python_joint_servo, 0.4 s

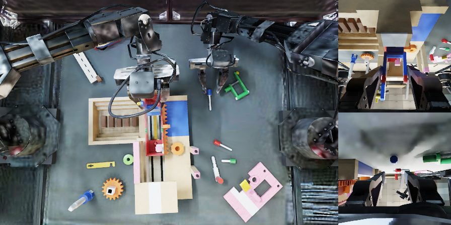R joints -47 42 -4 36 101 -148, 165 -142 44, -87 -4 -50, 4 -100 1, 36. L joints 30 25 -10 -39 95 118, 86 48 167, -69 -4 -72, 7 -100 0, 44. Camera 0 1 699, 12 0 -99, 1 -100 0
right.servo_j([-0.813, 0.734, -0.073, 0.629, 1.770, -2.578])
right.gripper.move(0.036)
left.servo_j([0.530, 0.442, -0.173, -0.687, 1.663, 2.067])
left.gripper.move(0.044)

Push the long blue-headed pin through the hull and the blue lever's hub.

left.servo_j([0.531, 0.441, -0.158, -0.688, 1.652, 2.072])
left.gripper.move(0.000)
